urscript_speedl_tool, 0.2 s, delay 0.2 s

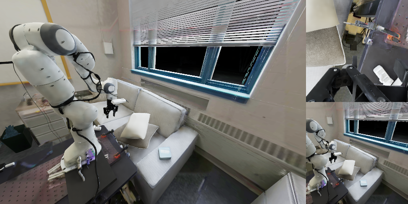R -367 527 737, -8 97 -22, -49 -23 -84, 61. Camera 996, 2 44 90, 100 -4 0

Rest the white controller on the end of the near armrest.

speedl(in_tool([-0.216, 0.069, 0.051, 0.18, 0.20, -0.80]), a=5)
rq_move(76)
